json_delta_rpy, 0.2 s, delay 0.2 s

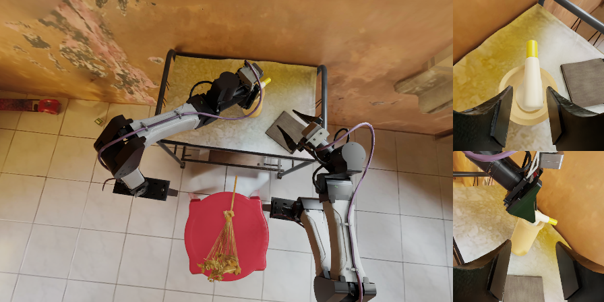R 257 -170 934, 61 79 -1, 74 -56 37, 60. L 390 -62 845, 68 -65 -34, -68 -73 3, 44. Camera -11 -10 1574, 22 1 -97, 15 -99 2

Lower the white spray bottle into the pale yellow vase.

{"left": {"position": {"x": -13.9, "y": 12.9, "z": 22.4}}}
